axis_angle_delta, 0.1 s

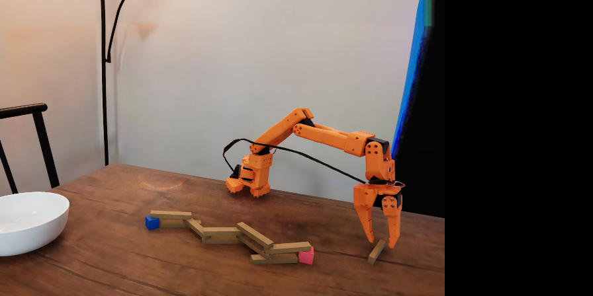R 155 260 33, 12 16 -98, -45 -87 -19, 23. Camera 635 88 275, -94 -23 -24, -26 96 8

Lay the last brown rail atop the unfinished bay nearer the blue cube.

position: -0.1 0.0 -0.3; gripper: 2.3
